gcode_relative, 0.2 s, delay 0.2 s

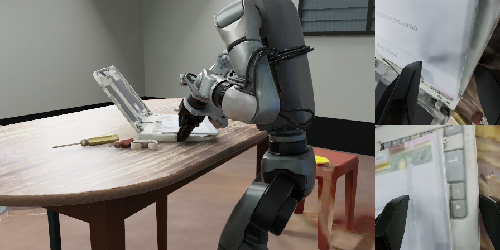R 275 -140 29, 40 59 -70, 44 -79 -42, 62. L 177 61 25, 58 -25 -77, -38 76 -53, 46. Camera -323 907 253, 48 -85 -21, -87 -49 0

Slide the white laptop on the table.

T1 G91 G1 X-18.2 Y0.4 Z0.4 A0.0 B0.0 C-1.1 S60.3
T2 G91 G1 X11.3 Y7.2 Z-0.4 A0.6 B-1.3 C-2.3 S43.7
